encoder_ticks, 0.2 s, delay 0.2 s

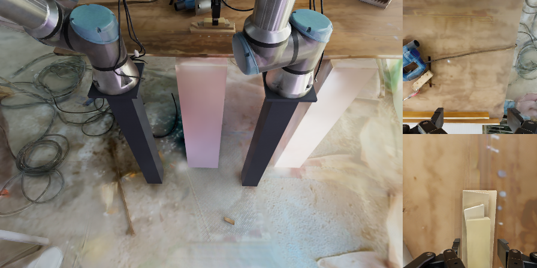R joints 111 -94 138 -135 -90 -71, 284 -42 47, 1 0 -100, -100 -3 -1, 54. L joints 72 -126 112 -102 -82 -16, 375 350 406, 45 0 -89, 0 100 0, 88. Camera -616 -16 607, 55 2 -84, 3 -100 0
3307,979,3620,517,1024,1242,54,2869,619,3322,884,1118,1869,88

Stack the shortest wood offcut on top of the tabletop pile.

3307,955,3605,556,1024,1242,54,2869,619,3322,884,1118,1869,88
